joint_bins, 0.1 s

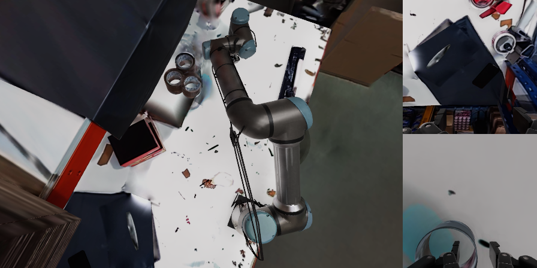R joints -144 -146 -51 -73 90 -96, 379 -927 37, 0 0 -100, -67 75 0, 44. L joints 71 -126 111 -103 -81 -16, 379 235 428, 47 0 -88, 1 100 1, 87. Camera 259 -230 1079, 9 -22 -97, -92 -39 0

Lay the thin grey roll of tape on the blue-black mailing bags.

128 128 128 128 128 128 12 128 128 128 128 128 128 254
